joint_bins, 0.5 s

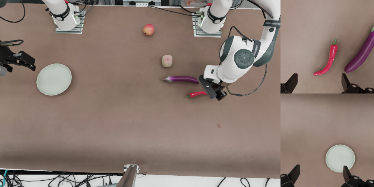R joints 14 6 -6 -86 2 93 4, 587 -430 442, 0 3 -100, 6 -100 -3, 89. L joints -10 13 -1 -120 3 132 47, 558 403 165, 0 1 -100, -88 -47 0, 88. Camera 875 33 1034, -32 -1 -95, -2 100 0

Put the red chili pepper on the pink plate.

128 128 128 128 128 128 128 254 118 135 135 115 127 147 149 255
